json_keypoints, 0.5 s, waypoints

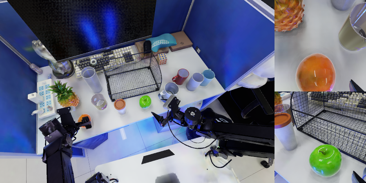R 272 -45 136, 73 61 -31, 62 -78 -8, 88. L 308 370 116, 66 -7 -75, -2 -100 7, 87. Camera 67 120 773, 44 -11 -89, -24 -97 0
{"right": {"points": [184.5, -118.1, 173.9, 238.1, -2.7, 140.2, 305.2, -86.7, 132.0]}, "left": {"points": [228.6, 378.7, 205.7, 306.5, 317.1, 119.7, 308.7, 423.9, 111.9]}}

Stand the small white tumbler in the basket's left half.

{"right": {"points": [246.5, 1.9, 187.8, 264.5, 124.9, 144.9, 353.9, 64.7, 145.2]}, "left": {"points": [228.6, 378.7, 205.6, 306.4, 316.7, 119.5, 308.6, 424.2, 111.7]}}
